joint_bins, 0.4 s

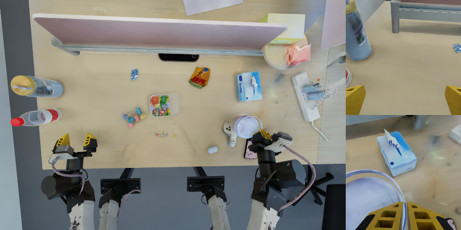R joints -34 72 50 -17 -12 -11, 332 -405 191, 75 -23 -62, -29 -96 1, 3. L joints 38 66 20 23 32 10, 311 359 146, 94 6 -34, 7 -100 4, 84. Camera 459 1 762, -10 -6 -99, 1 -100 6

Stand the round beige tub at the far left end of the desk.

155 117 122 123 130 131 0 105 104 138 85 121 130 82
